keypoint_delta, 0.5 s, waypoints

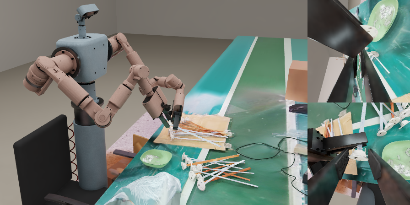R 76 701 1625, 50 86 9, -35 30 -89, 39. L 111 719 1612, -14 35 -93, -10 93 36, 5. Camera 863, 0 34 94, 100 0 0

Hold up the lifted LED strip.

R500500500506495514496504488 L499501500503495498502505502
